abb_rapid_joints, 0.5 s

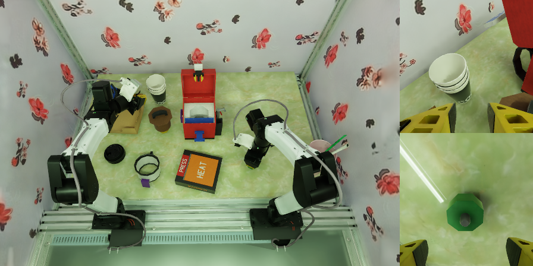R joints 15 86 57 -63 0 -44, 231 -241 86, -2 -1 -100, 87 -50 -1, 66. L joints 1 88 62 -3 33 28, 449 223 232, 74 -52 -42, -63 -76 -17, 28. Camera -158 -15 985, 49 0 -87, -1 -100 -1
T_ROB_R: MoveAbsJ [15.3,85.6,57.2,-62.7,0.2,-44.0], vmax, fine, tool0;
T_ROB_R: g_MoveTo 65.8;
T_ROB_L: MoveAbsJ [1.4,87.9,62.0,-2.9,32.7,27.6], vmax, fine, tool0;
T_ROB_L: g_MoveTo 28.4;

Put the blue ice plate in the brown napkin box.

T_ROB_R: g_MoveTo 66.4;
T_ROB_L: MoveAbsJ [-5.0,89.4,66.9,-15.1,42.0,36.9], vmax, fine, tool0;
T_ROB_L: g_MoveTo 28.1;
